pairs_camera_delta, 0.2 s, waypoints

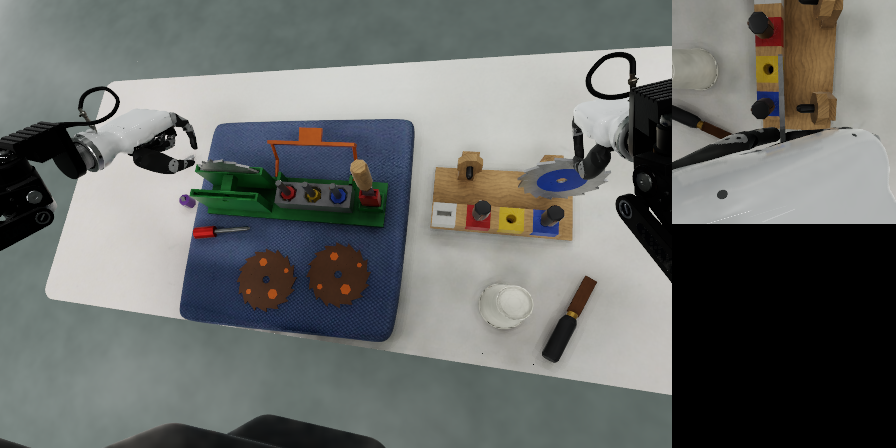R 330 -84 538, 0 37 93, 17 -92 36, 3, tips -36 134 216, -32 154 203, -40 120 159, -60 125 150, -80 130 142. L -243 -118 671, 69 25 68, 11 -97 24, 21, tips 36 127 222, 32 165 207, 41 123 159, 61 128 151, 82 135 145. Camera 745, -20 -25 -95

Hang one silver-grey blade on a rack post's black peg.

R: position x=+7 y=+4 z=+16 rotation rx=+0.3 ry=+0.6 rz=-0.4 grip=-3 thumb thumb_x=+0 thumb_y=+0 thumb_z=+0 index index_x=+0 index_y=+0 index_z=+0 | L: position x=+0 y=+2 z=+7 rotation rx=+0.6 ry=-1.6 rz=+1.3 grip=+5 thumb thumb_x=+0 thumb_y=+1 thumb_z=+0 index index_x=+0 index_y=-1 index_z=+0
